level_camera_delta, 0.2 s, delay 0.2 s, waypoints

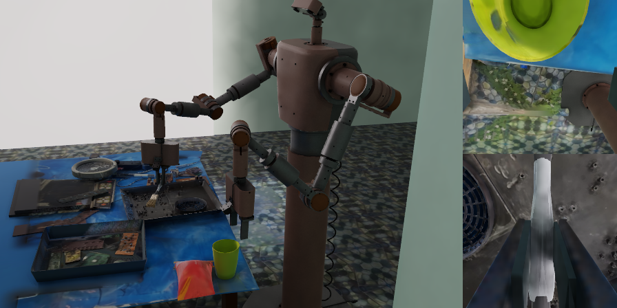R -273 772 1803, -1 100 -7, -98 0 21, 12. L 23 737 1362, -2 100 3, -35 -3 94, 78. Camera 888, 0 34 94, 100 0 0

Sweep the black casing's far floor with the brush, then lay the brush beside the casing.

R520511475500501500494 L500500502500500500500
